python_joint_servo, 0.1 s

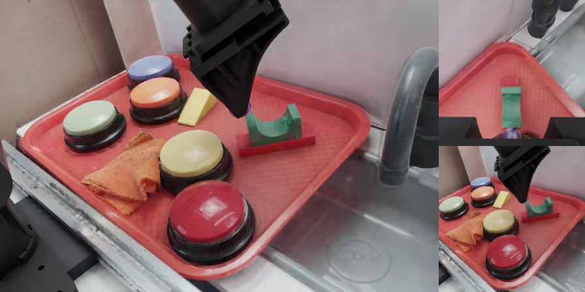R joints -11 81 52 -38 13 25, 269 -76 77, 32 -30 -90, -63 -78 3, 23. Camera 28 -362 313, 46 64 -62, 72 -68 -16
arm.servo_j([-0.198, 1.409, 0.907, -0.672, 0.231, 0.429])
arm.gripper.move(0.023)

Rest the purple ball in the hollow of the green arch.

arm.servo_j([-0.237, 1.453, 0.945, -0.594, 0.210, 0.383])
arm.gripper.move(0.013)
